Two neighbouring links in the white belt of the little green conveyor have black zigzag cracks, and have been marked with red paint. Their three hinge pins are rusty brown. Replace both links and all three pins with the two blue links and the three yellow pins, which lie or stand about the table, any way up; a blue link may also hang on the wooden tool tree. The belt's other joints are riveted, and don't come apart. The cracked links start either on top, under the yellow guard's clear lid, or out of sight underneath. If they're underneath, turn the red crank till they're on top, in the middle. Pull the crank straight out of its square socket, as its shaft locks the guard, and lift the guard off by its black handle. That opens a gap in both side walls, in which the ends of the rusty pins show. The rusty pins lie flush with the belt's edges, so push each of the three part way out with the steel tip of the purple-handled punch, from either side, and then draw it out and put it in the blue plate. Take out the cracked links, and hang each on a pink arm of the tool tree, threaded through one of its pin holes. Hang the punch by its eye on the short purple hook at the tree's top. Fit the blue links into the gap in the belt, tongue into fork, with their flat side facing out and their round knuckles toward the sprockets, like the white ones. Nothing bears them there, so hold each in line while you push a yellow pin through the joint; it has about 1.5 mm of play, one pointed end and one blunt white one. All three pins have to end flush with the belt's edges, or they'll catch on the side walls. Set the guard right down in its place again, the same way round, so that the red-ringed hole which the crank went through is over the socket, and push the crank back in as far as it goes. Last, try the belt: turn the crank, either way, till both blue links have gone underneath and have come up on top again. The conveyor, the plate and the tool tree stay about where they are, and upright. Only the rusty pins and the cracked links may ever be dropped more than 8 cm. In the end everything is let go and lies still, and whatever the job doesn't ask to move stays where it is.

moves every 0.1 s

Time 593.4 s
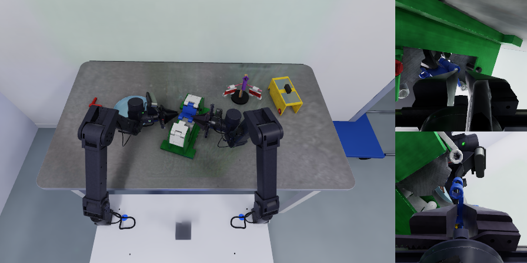C559 R497705395405499532516413547006 L482710403594517530467522592016

L467493496499480505519
L466493495499478506500
L465493495499477506500
L465493495499476506500
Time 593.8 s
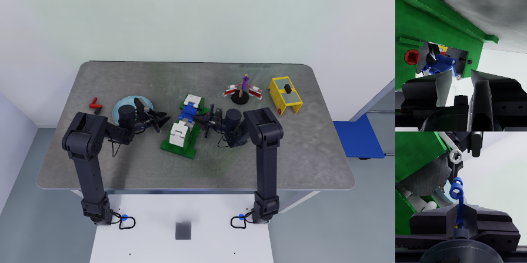C559 R497705395405499532516413547006 L472708398582525551444521580027

L465494495499476506500
L465494494499476506500
L465496493498476506500
L465497492497476506500
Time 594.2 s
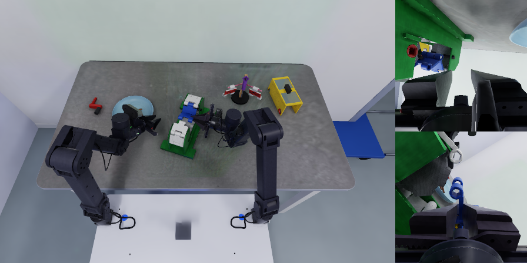C559 R497705395405499532516413547006 L461705393563531572422516561027

L465498491497476506500
L465499490497476506500
R499495496497500502495 L464501490497475506500
R498490492493500503495 L463501490498475506500
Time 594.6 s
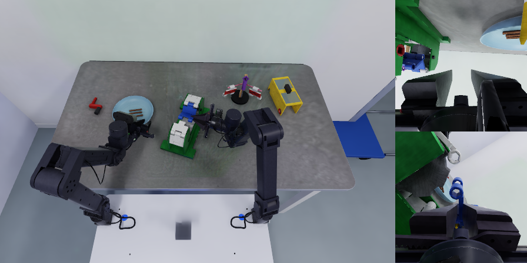C559 R497704395406499533517414548006 L450704388538537585407511536027

R497486488498499501495 L463502489498476506500
R497487488504499499495 L463503489498476505500
R498488491505499498495 L465510489497477505500
R498487493504500498495 L466515489498478505500
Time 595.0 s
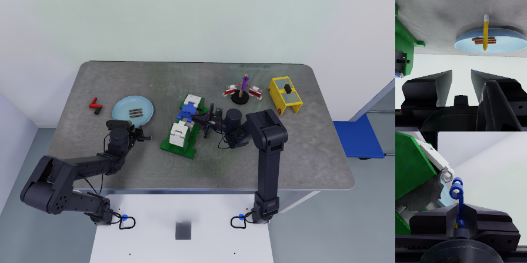C559 R496698391405499532517412545006 L439707382512542590401504511027

R499489495508500497495 L472518492499482504500
R499493496511500496495 L479516496500486503500
R499497497511499495495 L485511498501490501500
R499499498507499497495 L489504500502493500500
